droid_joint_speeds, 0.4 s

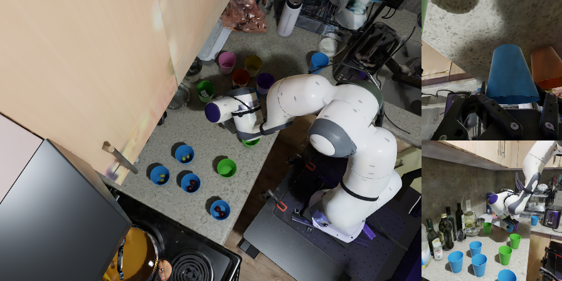R joints -18 25 15 -126 -66 122 145, 503 -176 104, -9 -68 -73, 99 -16 3, 78. Camera 285 389 1424, 17 -22 -96, -79 -61 0

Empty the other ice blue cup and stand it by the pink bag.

[0.01, -0.17, 0.01, -0.03, 0.12, -0.05, -0.15, 0.57]
